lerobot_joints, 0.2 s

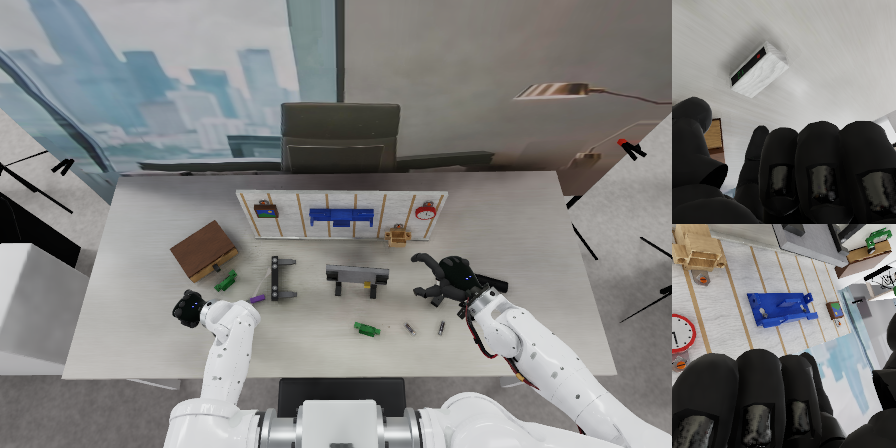R joints 25 15 -60 -124 -15 -15 -22, 358 -205 278, 6 85 -52, -99 -2 -15, 59, tips -38 -110 199, -25 -186 202, -19 -118 105, -9 -115 98, 5 -116 88. L joints 106 -74 -86 -108 113 59 -58, 352 412 73, 33 7 -94, 8 99 10, 41, tips -27 130 202, -19 174 196, -13 122 113, 1 121 103, 13 122 90. Camera 22 -5 1233, 45 1 -89, -2 -100 -2
{"right_j1.pos": 24.6, "right_j2.pos": 14.8, "right_j3.pos": -60.1, "right_j4.pos": -123.9, "right_j5.pos": -14.5, "right_j6.pos": -14.8, "right_j7.pos": -21.7, "right_grip.pos": 61, "right_thumb_x.pos": -38.0, "right_thumb_y.pos": -109.5, "right_thumb_z.pos": 198.8, "right_index_x.pos": -25.1, "right_index_y.pos": -185.5, "right_index_z.pos": 201.5, "right_middle_x.pos": -19.1, "right_middle_y.pos": -117.5, "right_middle_z.pos": 104.5, "right_ring_x.pos": -8.5, "right_ring_y.pos": -115.4, "right_ring_z.pos": 98.3, "right_little_x.pos": 4.7, "right_little_y.pos": -116.2, "right_little_z.pos": 88.0, "left_j1.pos": 106.2, "left_j2.pos": -73.9, "left_j3.pos": -86.2, "left_j4.pos": -108.2, "left_j5.pos": 112.6, "left_j6.pos": 58.8, "left_j7.pos": -57.5, "left_grip.pos": 44, "left_thumb_x.pos": -27.1, "left_thumb_y.pos": 129.5, "left_thumb_z.pos": 202.4, "left_index_x.pos": -18.7, "left_index_y.pos": 174.0, "left_index_z.pos": 196.0, "left_middle_x.pos": -13.0, "left_middle_y.pos": 121.8, "left_middle_z.pos": 113.2, "left_ring_x.pos": 1.3, "left_ring_y.pos": 121.0, "left_ring_z.pos": 102.7, "left_little_x.pos": 13.3, "left_little_y.pos": 122.0, "left_little_z.pos": 90.5}

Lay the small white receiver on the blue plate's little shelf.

{"right_j1.pos": 24.6, "right_j2.pos": 14.8, "right_j3.pos": -60.1, "right_j4.pos": -123.9, "right_j5.pos": -14.5, "right_j6.pos": -14.8, "right_j7.pos": -21.7, "right_grip.pos": 63, "right_thumb_x.pos": -37.3, "right_thumb_y.pos": -109.6, "right_thumb_z.pos": 198.8, "right_index_x.pos": -24.5, "right_index_y.pos": -184.8, "right_index_z.pos": 201.4, "right_middle_x.pos": -19.1, "right_middle_y.pos": -117.6, "right_middle_z.pos": 104.5, "right_ring_x.pos": -8.5, "right_ring_y.pos": -115.4, "right_ring_z.pos": 98.3, "right_little_x.pos": 4.7, "right_little_y.pos": -116.2, "right_little_z.pos": 88.0, "left_j1.pos": 105.4, "left_j2.pos": -76.6, "left_j3.pos": -90.0, "left_j4.pos": -105.6, "left_j5.pos": 108.4, "left_j6.pos": 58.0, "left_j7.pos": -53.1, "left_grip.pos": 47, "left_thumb_x.pos": -27.1, "left_thumb_y.pos": 129.5, "left_thumb_z.pos": 202.4, "left_index_x.pos": -18.1, "left_index_y.pos": 173.3, "left_index_z.pos": 195.7, "left_middle_x.pos": -13.0, "left_middle_y.pos": 121.8, "left_middle_z.pos": 113.2, "left_ring_x.pos": 1.2, "left_ring_y.pos": 121.0, "left_ring_z.pos": 102.6, "left_little_x.pos": 13.2, "left_little_y.pos": 122.0, "left_little_z.pos": 90.4}
